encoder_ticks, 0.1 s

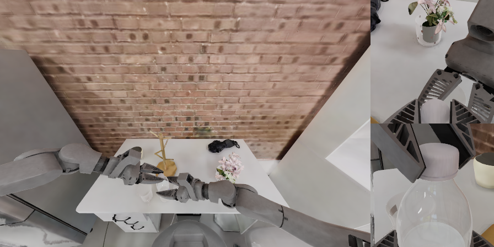R joints -48 -50 -51 -126 25 -19 12, 342 145 131, 30 86 -42, 94 -33 0, 70. L joints 125 82 -52 -125 -46 11 -44, 342 145 226, 18 -74 -65, -97 -24 0, 30. Base. Camera 51 26 721, 84 -1 -54, -1 -100 0
1500,1484,1466,617,2331,1828,2189,70,3467,2982,1458,629,1522,2176,1542,30,0,0,2048

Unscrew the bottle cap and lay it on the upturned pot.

1462,1491,1465,588,2324,1811,2117,29,3482,2928,1447,560,1514,2233,1608,0,0,0,2048
